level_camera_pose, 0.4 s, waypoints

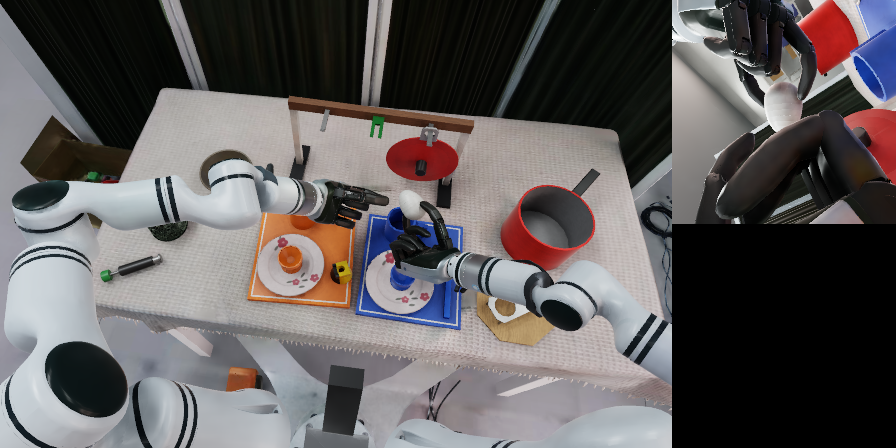R 146 674 388, 5 -7 100, -45 89 9, 43, tips -24 96 120, -41 131 137, -37 79 86, -44 88 62, -63 86 55. L 87 668 405, 100 -8 6, 3 81 58, 56, tips 7 87 124, 25 134 144, 24 83 82, 40 84 70, 57 81 61. Camera 834, 0 88 47, 100 0 0
R537668347505493600455589509043t500500500i500500500m500500500r500500500l500500500 L522667351600492506503581558056t500500500i500500500m500500500r500500500l500500500

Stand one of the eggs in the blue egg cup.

R535668349508491599449585512000 L524669351599488500509580560063t500500499
